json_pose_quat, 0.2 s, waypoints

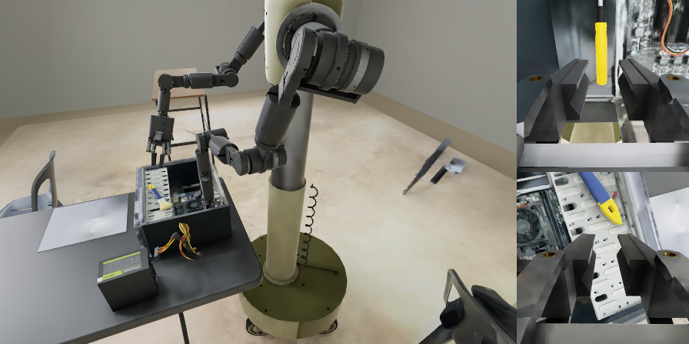R 609 -87 257, 19 36 -91, 98 0 20, 19. L 381 63 99, 0 0 -100, 30 -95 0, 26. Base. Camera 204 899 876, -2 -82 -56, -100 3 0
{"right": {"position": [0.609, -0.087, 0.257], "rotation": [0.060, -0.678, -0.704, -0.201], "gripper": 0.019}, "left": {"position": [0.381, 0.063, 0.099], "rotation": [0.000, -0.988, -0.152, 0.000], "gripper": 0.026}, "base": [0.000, 0.000, 0.000]}

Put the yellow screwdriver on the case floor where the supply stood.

{"right": {"gripper": 0.020}, "left": {"position": [0.381, 0.063, 0.111], "rotation": [-0.001, -0.988, -0.153, 0.001], "gripper": 0.027}}
